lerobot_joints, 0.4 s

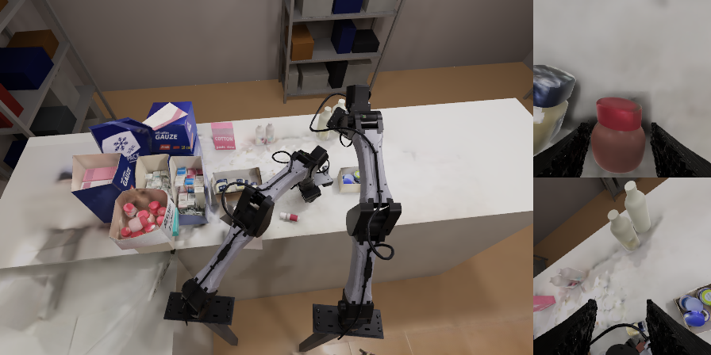R joints 5 125 142 -63 0 30, 556 -179 284, 69 7 -72, -29 -89 -35, 46. L joints -37 153 142 -69 5 25, 436 -109 15, 10 -19 -98, -89 -46 0, 56. Camera -150 14 967, 57 4 -82, 8 -100 1
{"right_j1.pos": 5.1, "right_j2.pos": 125.5, "right_j3.pos": 142.4, "right_j4.pos": -63.1, "right_j5.pos": -0.1, "right_j6.pos": 30.0, "right_grip.pos": 49, "left_j1.pos": -36.5, "left_j2.pos": 152.5, "left_j3.pos": 142.4, "left_j4.pos": -68.6, "left_j5.pos": 5.4, "left_j6.pos": 24.9, "left_grip.pos": 59}

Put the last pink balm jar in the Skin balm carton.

{"right_j1.pos": 5.1, "right_j2.pos": 125.5, "right_j3.pos": 142.4, "right_j4.pos": -63.1, "right_j5.pos": -0.1, "right_j6.pos": 30.0, "right_grip.pos": 48, "left_j1.pos": -36.5, "left_j2.pos": 152.5, "left_j3.pos": 142.4, "left_j4.pos": -68.5, "left_j5.pos": 5.4, "left_j6.pos": 24.9, "left_grip.pos": 38}
